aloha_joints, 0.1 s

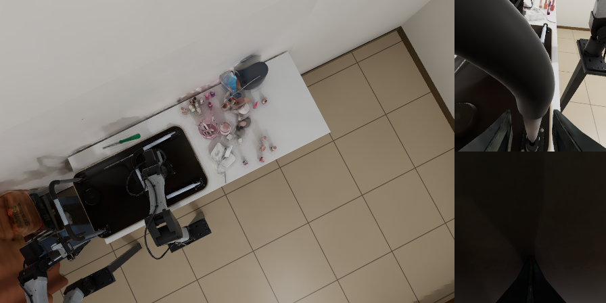R joints -6 103 64 -48 1 -7, 317 -287 23, 5 -3 -100, 1 -100 3, 0. L joints 3 68 43 -55 65 76, 201 108 169, 13 -90 -41, -99 -16 4, 39. Camera 161 -524 1466, 8 -5 -100, -44 -90 1
[0.054, 1.182, 0.751, -0.960, 1.142, 1.328, 0.40, -0.101, 1.792, 1.113, -0.840, 0.024, -0.116, 0.00]

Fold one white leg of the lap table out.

[0.142, 1.194, 0.900, -1.248, 1.039, 1.517, 0.41, -0.103, 1.820, 1.083, -0.844, 0.042, -0.110, 0.00]
